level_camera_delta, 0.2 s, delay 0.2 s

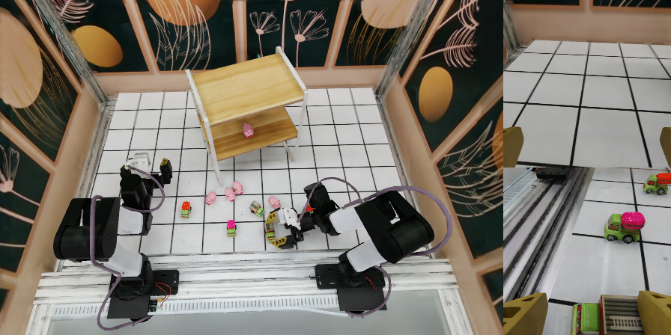R 60 922 312, -91 37 -17, -19 -3 98, 61. L -340 861 528, -9 23 97, 100 -2 9, 93. Camera 967, 0 86 51, 100 0 0

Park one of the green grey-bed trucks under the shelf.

R498528509498508494501 L500500500
